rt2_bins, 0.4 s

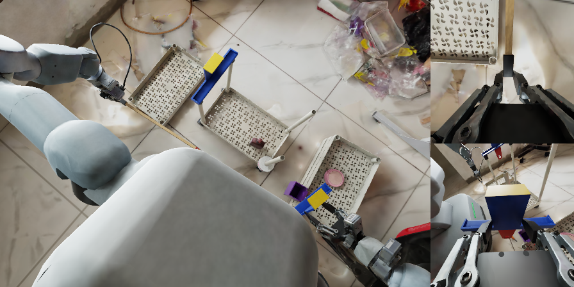R 192 -295 359, 19 77 -61, 87 -42 -26, 64. L 185 599 91, -6 -8 -100, -100 2 6, 20. Camera 91 18 1181, 14 8 -99, 52 -85 0

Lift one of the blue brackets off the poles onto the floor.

0 104 106 97 115 154 106 185 105 114 92 133 114 131 237
